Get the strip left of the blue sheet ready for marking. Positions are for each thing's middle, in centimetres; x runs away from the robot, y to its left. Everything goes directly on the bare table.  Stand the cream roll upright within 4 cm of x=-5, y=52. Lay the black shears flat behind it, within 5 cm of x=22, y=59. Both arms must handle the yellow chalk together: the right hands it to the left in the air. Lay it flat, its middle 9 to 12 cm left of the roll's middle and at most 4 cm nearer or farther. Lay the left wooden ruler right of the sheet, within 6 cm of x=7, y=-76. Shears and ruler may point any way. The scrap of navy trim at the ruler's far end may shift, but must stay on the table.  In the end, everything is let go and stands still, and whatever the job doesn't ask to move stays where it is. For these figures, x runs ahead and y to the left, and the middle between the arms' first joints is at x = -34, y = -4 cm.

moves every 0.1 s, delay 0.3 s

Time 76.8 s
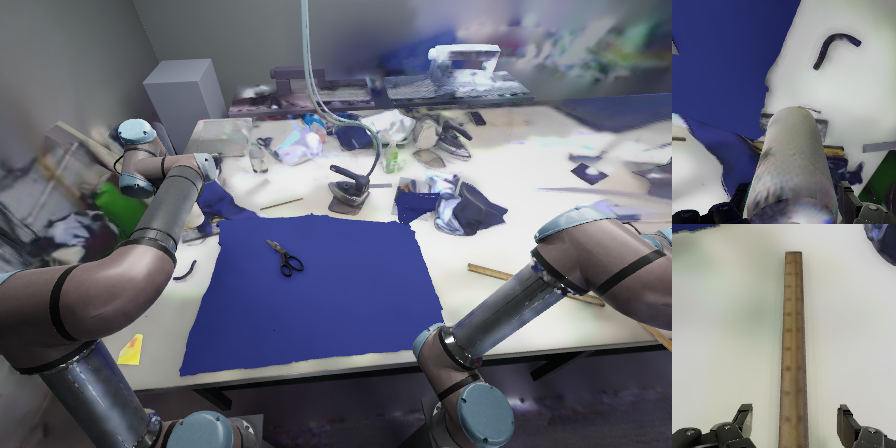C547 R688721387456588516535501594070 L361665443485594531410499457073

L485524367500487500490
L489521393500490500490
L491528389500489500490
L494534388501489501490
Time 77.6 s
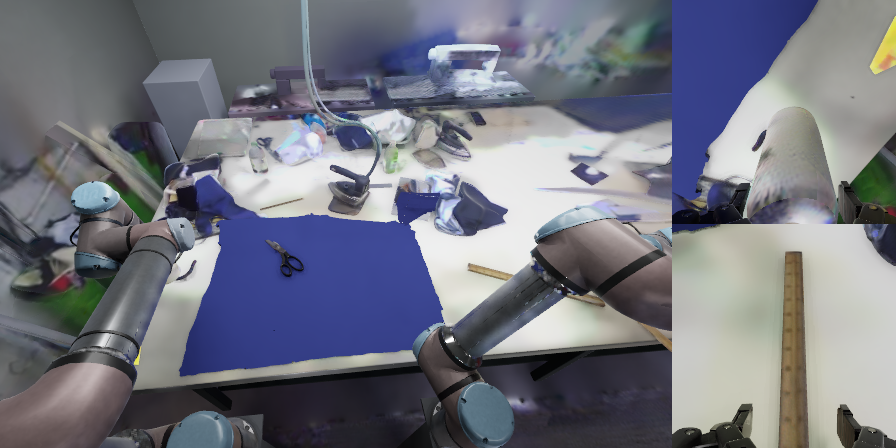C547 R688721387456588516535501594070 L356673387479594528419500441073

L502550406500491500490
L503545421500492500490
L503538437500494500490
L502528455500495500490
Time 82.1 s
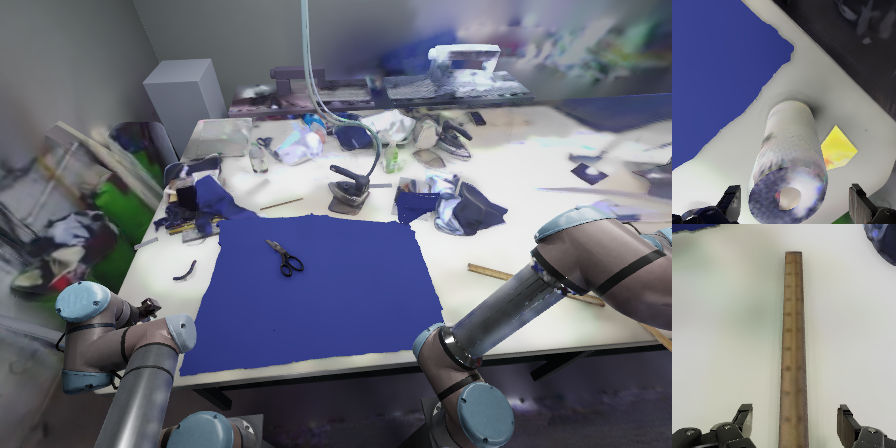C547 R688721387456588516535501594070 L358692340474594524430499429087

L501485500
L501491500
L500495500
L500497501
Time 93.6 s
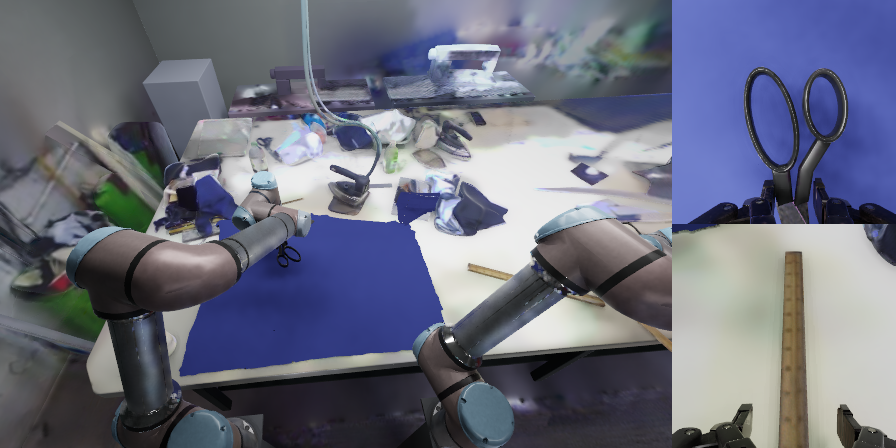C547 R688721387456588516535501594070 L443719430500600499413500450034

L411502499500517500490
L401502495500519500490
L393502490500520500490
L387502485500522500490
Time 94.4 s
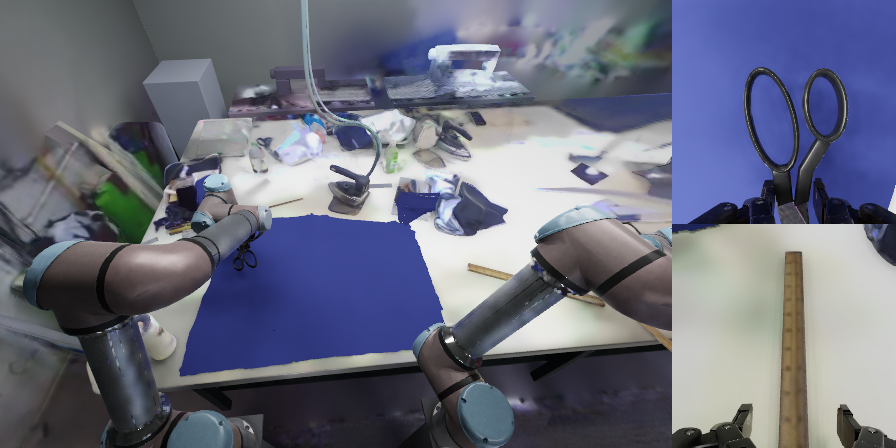C547 R688721387456588516535501594070 L404719428500600499403500474034

L388502458500523500490
L393502455500523500490
L400502453500522500490
L409502452500520500490
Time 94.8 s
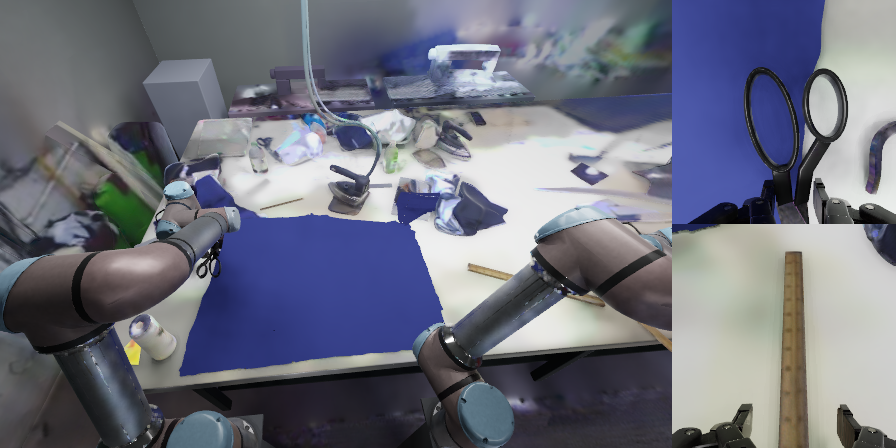C547 R688721387456588516535501594070 L377720420500600499400500493034

L418502453500518500490
L429502456500516500490
L441502460500514500490
L453501467500511500490
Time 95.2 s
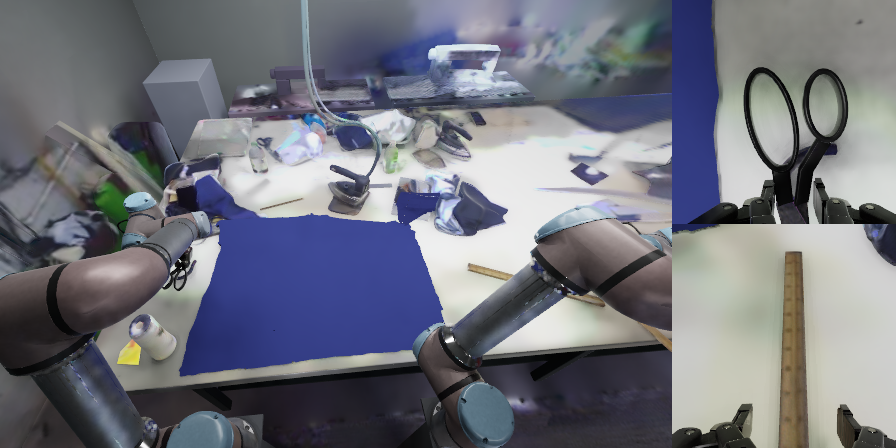C547 R688721387456588516535501594070 L353720409500600500401500512034

L466501475500508500490
L478501484500505500490
L487501490
L493501495
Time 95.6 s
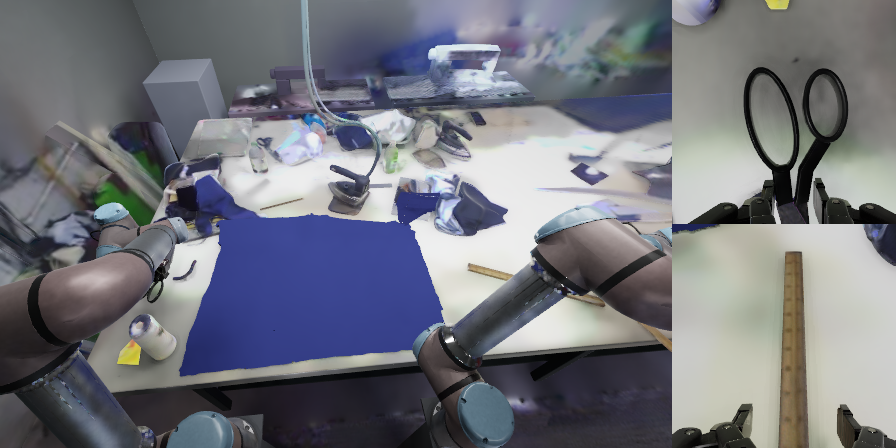C547 R688721387456588516535501594070 L338720399500600500403500524034

L496501497
L498500498
L499500498
hold
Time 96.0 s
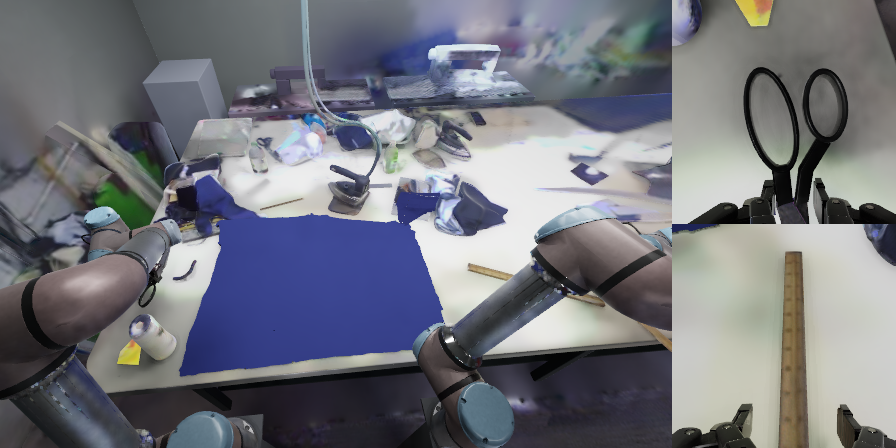C547 R688721387456588516535501594070 L334720396500600500404500527034

hold
hold
hold
hold
hold
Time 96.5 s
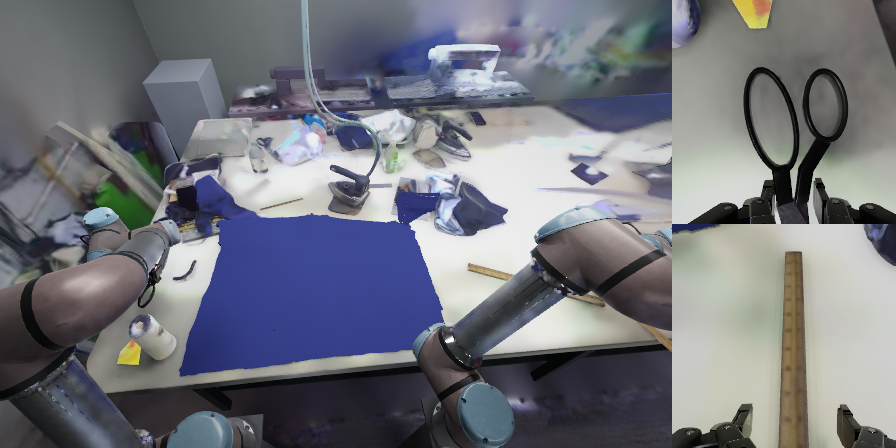C547 R688721387456588516535501594070 L334720396500600500404500527034

L500506501
L500511501
L500515501
L500515500
L500516500
L500515500
L500516500
L500515500
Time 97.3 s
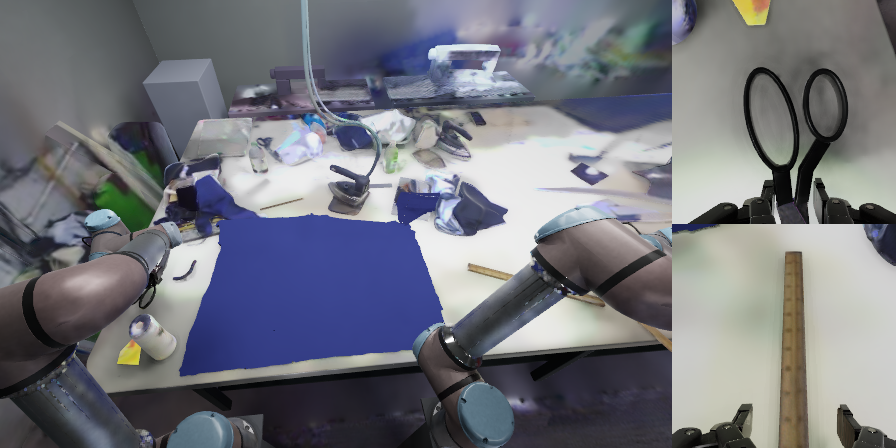C547 R688721387456588516535501594070 L334723396500600500404500527034

L500515500
L500514500
L500513500
L500512500
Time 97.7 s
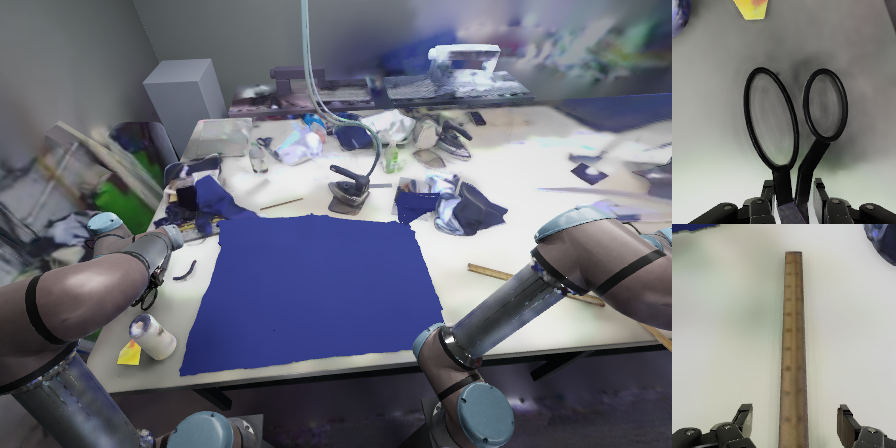C547 R688721387456588516535501594070 L334726396500600500404500527034

L500511499
L500510499
L500509499
L500508500
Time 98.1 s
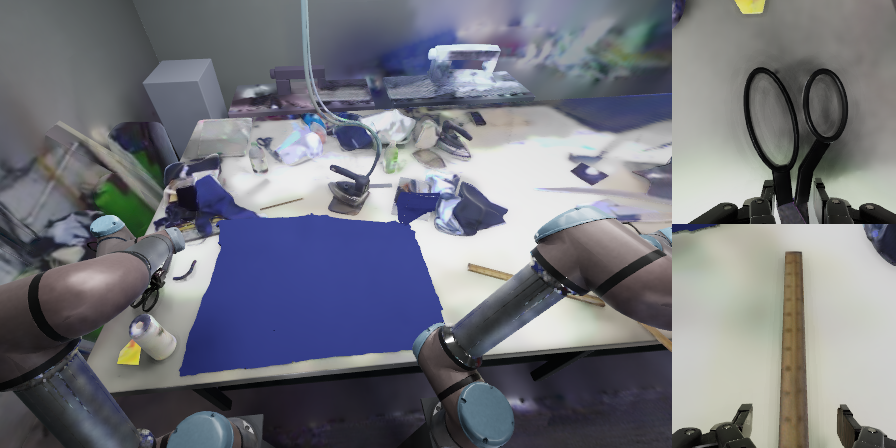C547 R688721387456588516535501594070 L334728396500600500404500527034

L500507500
L500507500
L500507500
L500507500
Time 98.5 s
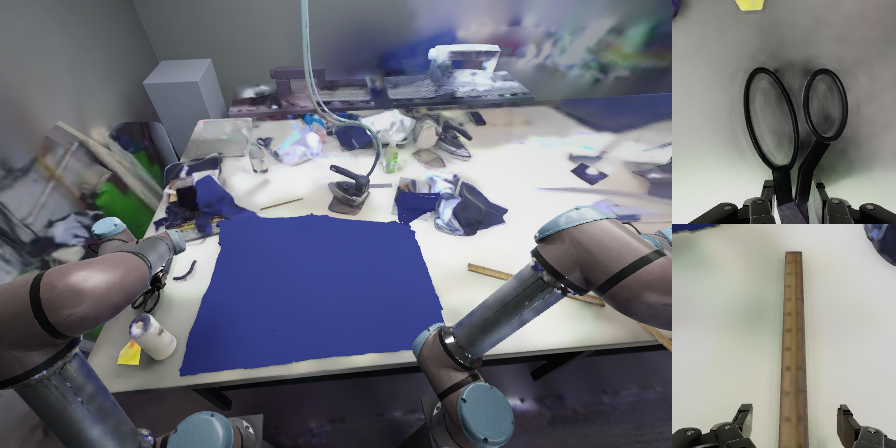C547 R688721387456588516535501594070 L334730396500600500404500527034

L500507500
L500506500
L500506500
L500506500
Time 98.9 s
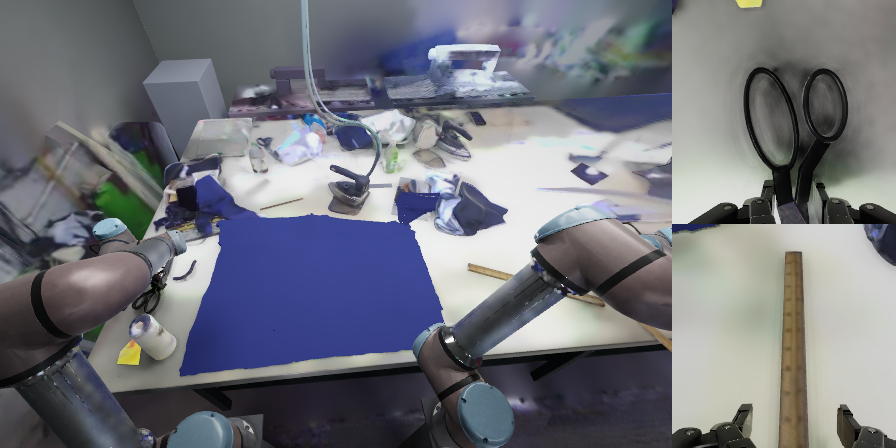C547 R688721387456588516535501594070 L334731396500600500404500527034

L500506500
L500506499
L501506499
L501506499
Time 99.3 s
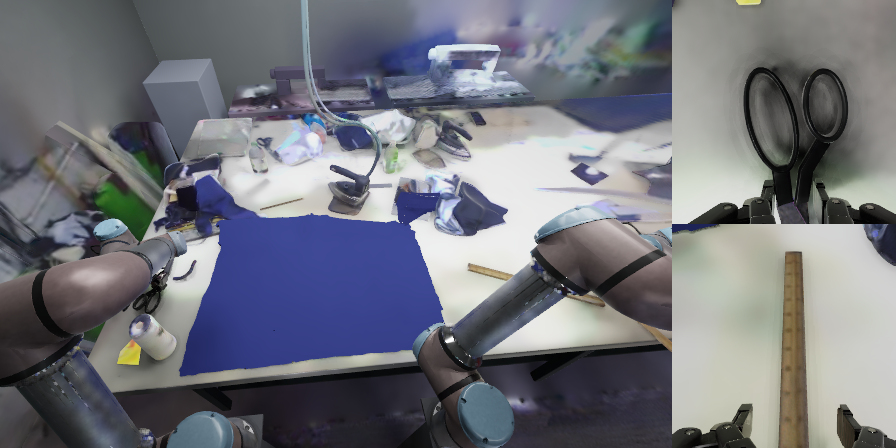C547 R688721387456588516535501594070 L334732396500600500404500527034

L500505500
L500504500
L500503500
L500502500
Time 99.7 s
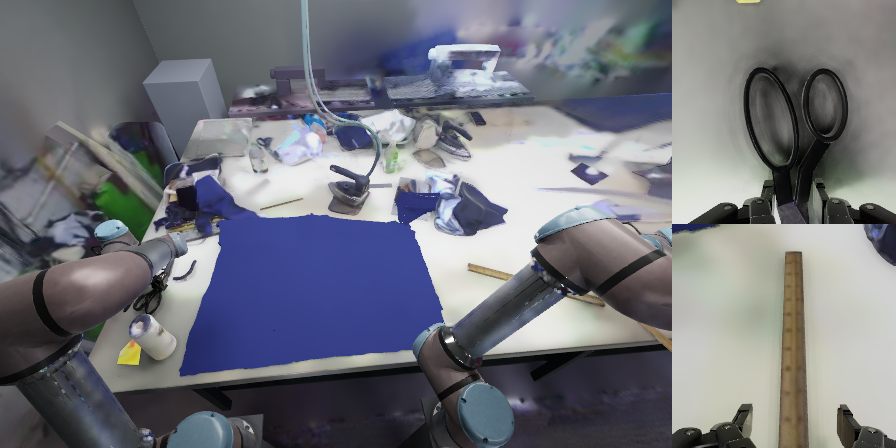C547 R688721387456588516535501594070 L334733396500600500404500527034

hold
hold
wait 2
L500500500500500501520
L500499500500500501520
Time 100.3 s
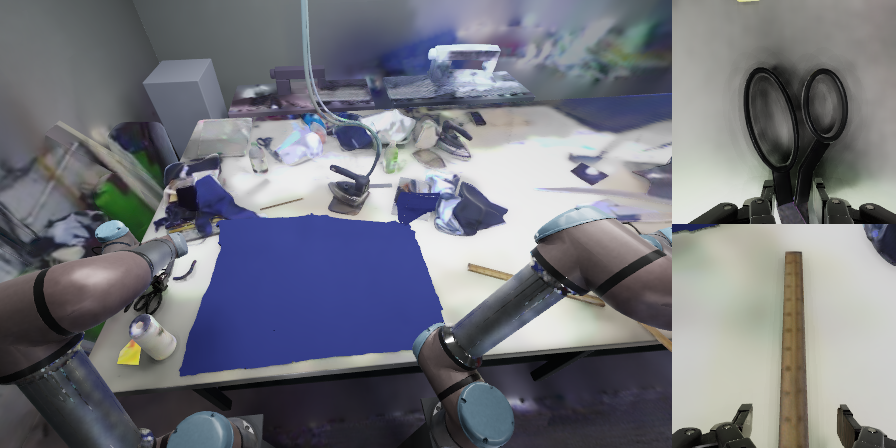C547 R688721387456588516535501594070 L334734396500600500404500527034

L500493500500500501520
L501487500500500500520
L501483501500500500520
L501479501500500500505
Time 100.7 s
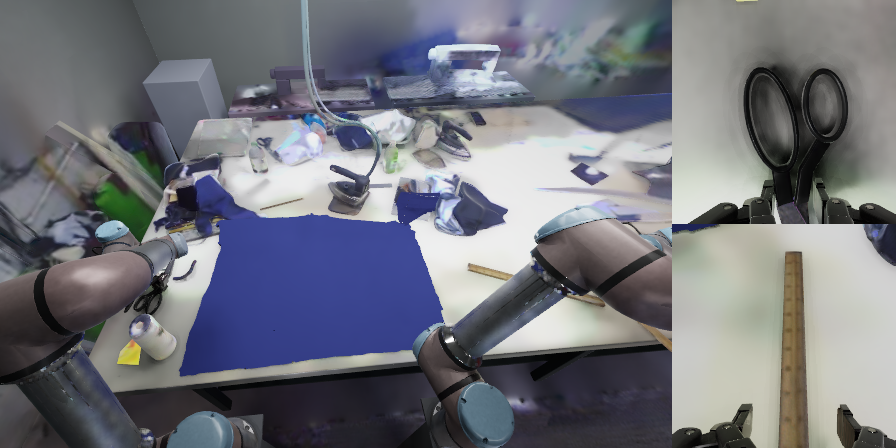C547 R688721387456588516535501594070 L334734396500600499404500527034

L501476501
L501475501
L501474501
L501474501
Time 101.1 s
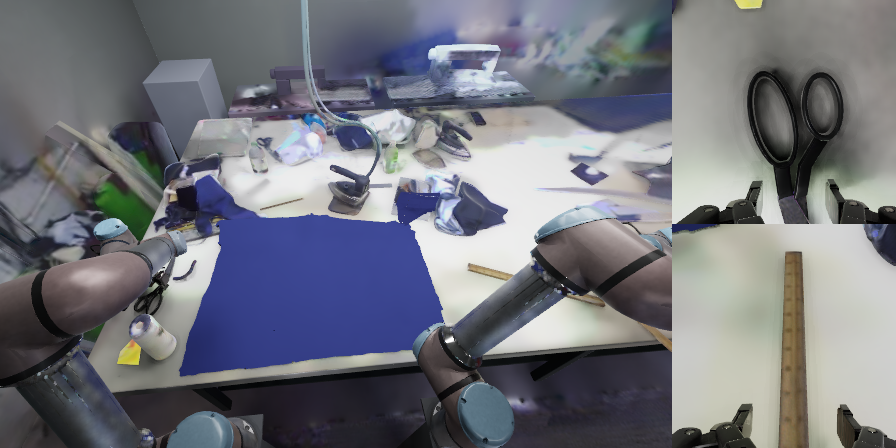C547 R688721387456588516535501594070 L334731396500600499404500527054

L501474501
L500474501
L500477501
L500483501
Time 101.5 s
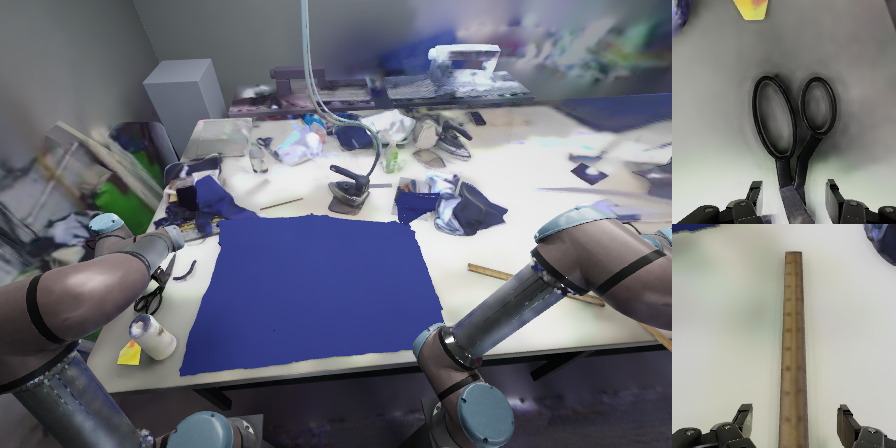C547 R688721387456588516535501594070 L334726396500600499404500527054

L500489501
L500493500
L501496500
L501497500
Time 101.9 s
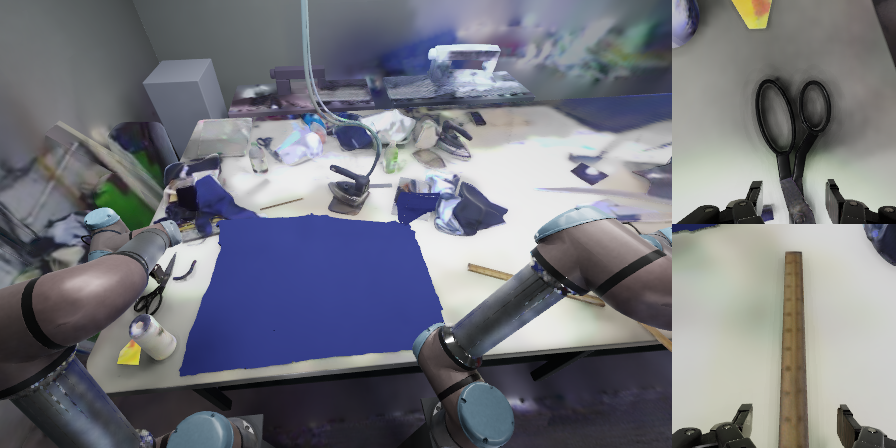C547 R688721387456588516535501594070 L334721396500600499404500527054

hold
hold
hold
hold
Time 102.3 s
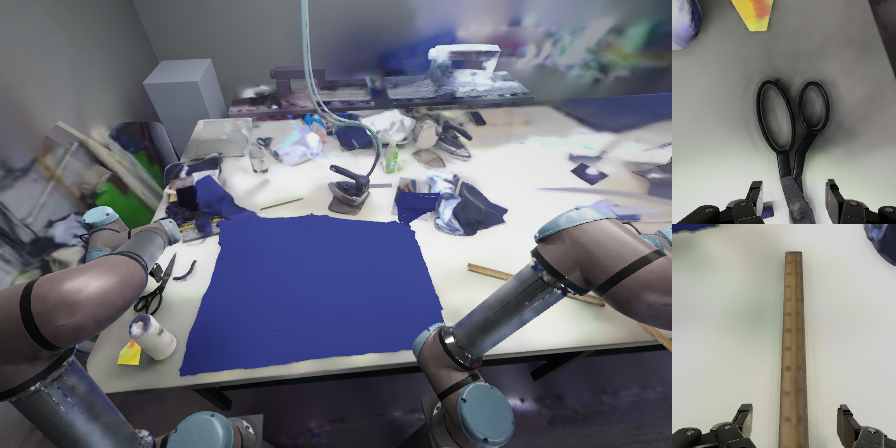C547 R688721387456588516535501594070 L334719396500600499404500527054

hold
hold
hold
hold
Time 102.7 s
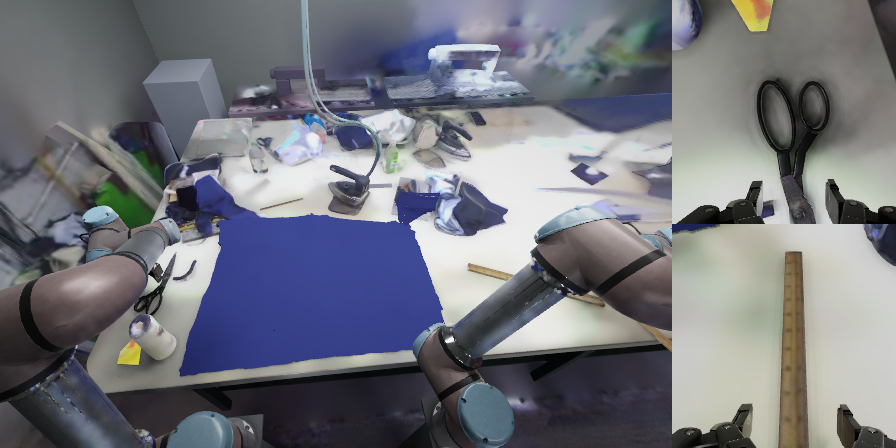C547 R688721387456588516535501594070 L334719396500600499404500527054

hold
hold
hold
hold
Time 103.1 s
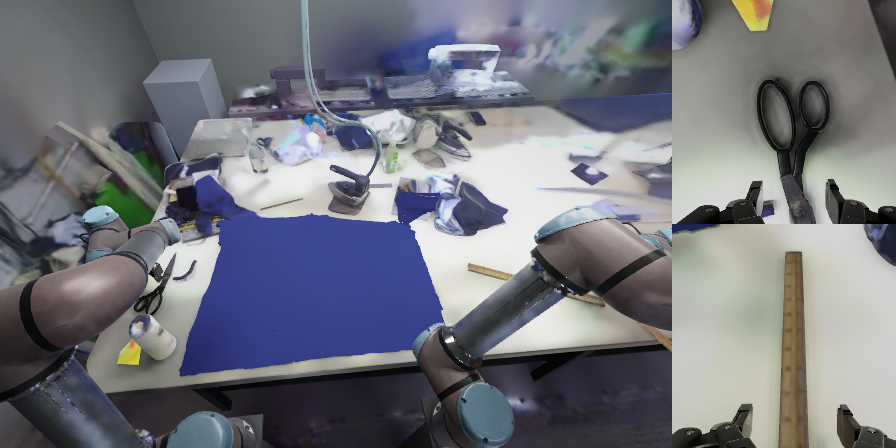C547 R688721387456588516535501594070 L334719396500600500404500527054

hold
hold
hold
hold
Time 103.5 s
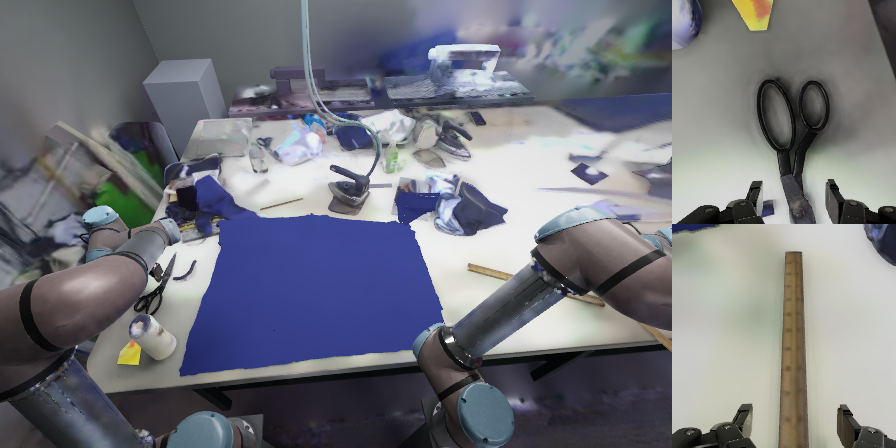C547 R688721387456588516535501594070 L334719396500600500404500527054

done
